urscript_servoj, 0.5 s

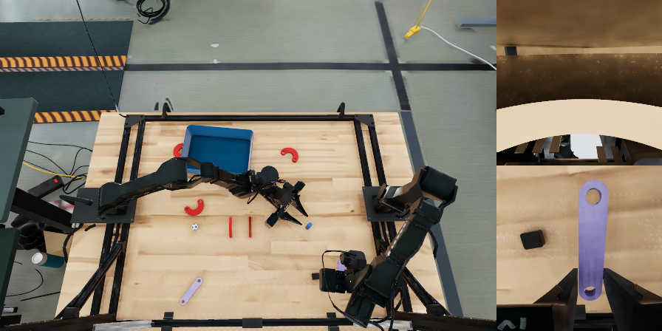R joints 58 103 66 -52 7 154, -257 -276 65, 2 10 -100, -10 -99 -10, 21. L joints 7 151 94 47 46 8, -53 -171 50, -63 -76 -14, 77 -64 1, 32. Camera -289 18 1036, 40 -1 -92, -1 -100 1
servoj([1.0136, 1.7946, 1.1486, -0.9156, 0.1229, 2.6878]) # right
rq_move(188) # right
servoj([0.1146, 2.6423, 1.6436, 0.8130, 0.7997, 0.1435]) # left
rq_move(154) # left

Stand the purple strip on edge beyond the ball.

servoj([0.9920, 1.8122, 1.1860, -0.8860, 0.2015, 2.3886]) # right
rq_move(255) # right
servoj([0.0869, 2.5663, 1.5475, 0.8416, 0.7744, 0.2834]) # left
rq_move(153) # left
